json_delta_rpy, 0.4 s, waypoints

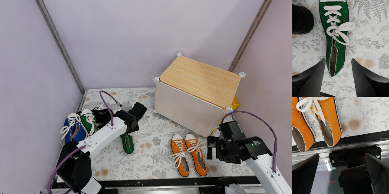R 129 -281 169, 32 -2 -95, -18 -98 -4, 86. L 305 162 151, 53 24 -81, 32 -95 -7, 48. Camera -110 64 894, 66 -1 -75, -2 -100 0

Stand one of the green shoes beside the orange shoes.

{"right": {"position": {"x": -0.1, "y": 0.0, "z": 0.0}, "grip": 1.00}, "left": {"position": {"x": 22.1, "y": 21.9, "z": -45.8}, "rotation": {"roll": -4.8, "pitch": 0.1, "yaw": 1.3}, "grip": 0.99}}
